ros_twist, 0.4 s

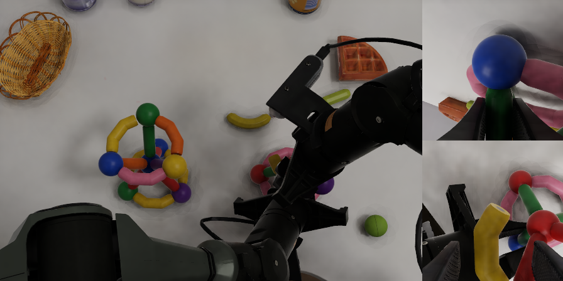R 201 -98 164, 0 28 -96, 78 -60 -18, 49. L 204 -127 47, 62 -39 -68, 17 91 -37, 17. Camera -2 4 805, 36 1 -93, 2 -100 -1

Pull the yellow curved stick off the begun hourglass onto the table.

right_twist: {linear: {x: -0.001, y: 0.002, z: -0.005}, angular: {x: 0.00, y: 0.00, z: 0.00}}
right_gripper: {position: 0.050}
left_twist: {linear: {x: 0.000, y: 0.000, z: 0.000}, angular: {x: 0.00, y: 0.00, z: 0.00}}
left_gripper: {position: 0.004}
